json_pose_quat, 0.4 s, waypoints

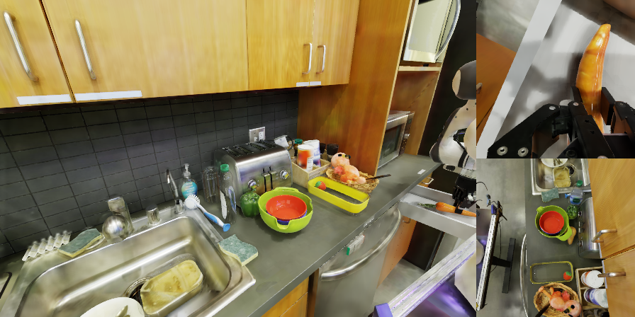R 223 -602 55, 2 3 -100, -56 83 1, 23. Camera -16 584 630, 85 -39 -35, -44 -90 -6
{"arm": {"position": [0.223, -0.602, 0.055], "rotation": [0.016, -0.293, 0.956, 0.011], "gripper": 0.023}}

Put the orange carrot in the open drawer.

{"arm": {"position": [0.223, -0.605, 0.051], "rotation": [0.014, -0.292, 0.956, 0.007], "gripper": 0.000}}
